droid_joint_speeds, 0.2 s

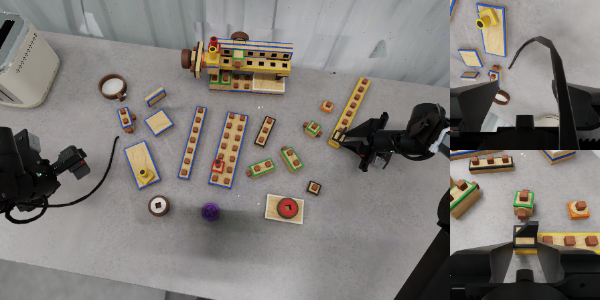R joints -20 142 97 -38 -45 97, 476 -301 45, 31 64 -71, 90 -44 -1, 31. L joints 21 74 46 -37 10 -18, 281 332 179, 40 -1 -91, -55 80 -25, 70. Camera 134 1 757, 37 3 -93, 8 -100 0

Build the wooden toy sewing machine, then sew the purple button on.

[0.00, 0.00, -0.05, 0.07, -0.01, 0.00, 1.00, 0.00, 0.00, 0.00, 0.00, 0.00, 0.00, 0.24]
